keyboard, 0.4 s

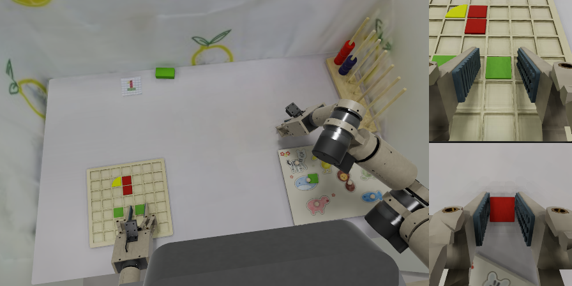R 202 874 346, -20 94 27, 80 0 60, 24. L -204 881 106, -12 66 74, 99 0 16, 36. Camera 904, 0 95 32, 100 0 0

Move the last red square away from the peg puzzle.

R> r18 x5
